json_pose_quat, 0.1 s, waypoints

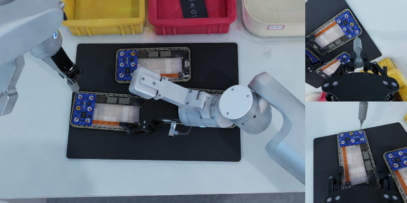R 415 120 33, 18 83 -54, 98 -20 1, 63. L 451 231 126, 0 0 -100, 59 81 0, 15. Camera 154 -1 861, 32 9 -94, 4 -100 -8
{"right": {"position": [0.415, 0.120, 0.033], "rotation": [0.301, -0.678, -0.555, -0.376], "gripper": 0.063}, "left": {"position": [0.451, 0.231, 0.126], "rotation": [0.000, -0.309, -0.951, 0.001], "gripper": 0.015}}

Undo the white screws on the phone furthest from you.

{"right": {"position": [0.413, 0.119, 0.020], "rotation": [0.300, -0.680, -0.556, -0.372], "gripper": 0.062}, "left": {"position": [0.450, 0.231, 0.122], "rotation": [0.000, -0.310, -0.951, 0.000], "gripper": 0.000}}
